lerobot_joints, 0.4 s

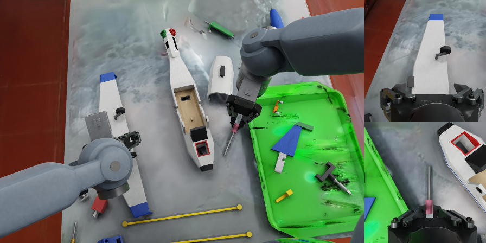R joints -125 -47 61 98 21 12 -48, 403 -244 18, -13 13 -98, 71 70 0, 13. L joints -36 -51 87 -118 -138 1 -63, 478 89 60, 50 -4 -87, -9 -100 0, 96. Camera 113 41 900, 38 -16 -91, -38 -92 0
{"right_j1.pos": -124.5, "right_j2.pos": -46.8, "right_j3.pos": 61.4, "right_j4.pos": 97.9, "right_j5.pos": 20.6, "right_j6.pos": 12.1, "right_j7.pos": -48.0, "right_grip.pos": 13, "left_j1.pos": -35.6, "left_j2.pos": -51.1, "left_j3.pos": 87.3, "left_j4.pos": -117.7, "left_j5.pos": -137.6, "left_j6.pos": 0.5, "left_j7.pos": -62.7, "left_grip.pos": 93}

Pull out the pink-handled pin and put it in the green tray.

{"right_j1.pos": -124.7, "right_j2.pos": -46.8, "right_j3.pos": 61.3, "right_j4.pos": 97.7, "right_j5.pos": 20.5, "right_j6.pos": 12.7, "right_j7.pos": -47.8, "right_grip.pos": 25, "left_j1.pos": -35.6, "left_j2.pos": -51.1, "left_j3.pos": 87.3, "left_j4.pos": -117.7, "left_j5.pos": -137.6, "left_j6.pos": 0.5, "left_j7.pos": -62.6, "left_grip.pos": 93}
